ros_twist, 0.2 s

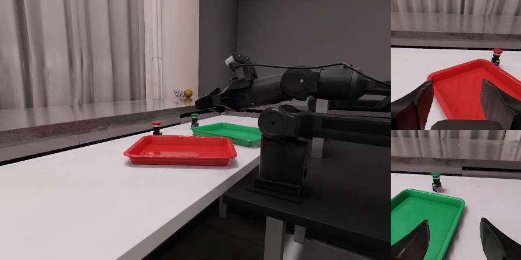R 182 -269 167, 96 11 -25, 12 -99 1, 53. L 177 289 176, 98 0 -21, 0 -100 0, 53. Camera -120 795 224, 53 -82 -19, -84 -55 1

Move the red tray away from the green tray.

right_twist: {linear: {x: 0.031, y: -0.001, z: -0.019}, angular: {x: 0.17, y: 0.54, z: -0.10}}
right_gripper: {position: 0.044}
left_twist: {linear: {x: 0.029, y: 0.020, z: -0.035}, angular: {x: -0.19, y: 0.55, z: 0.18}}
left_gripper: {position: 0.044}
